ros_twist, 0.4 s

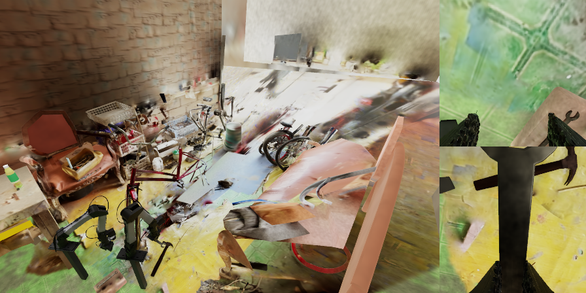R 193 -373 407, 5 6 -100, 93 -37 3, 18. L 180 109 182, -1 0 -100, -8 -100 0, 52. Camera -818 -1054 2013, 84 11 -53, 13 -99 0

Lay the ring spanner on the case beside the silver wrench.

right_twist: {linear: {x: 0.015, y: 0.177, z: 0.152}, angular: {x: 0.06, y: -0.01, z: 0.58}}
right_gripper: {position: 0.000}
left_twist: {linear: {x: 0.000, y: 0.000, z: 0.000}, angular: {x: 0.00, y: 0.00, z: 0.00}}
left_gripper: {position: 0.052}
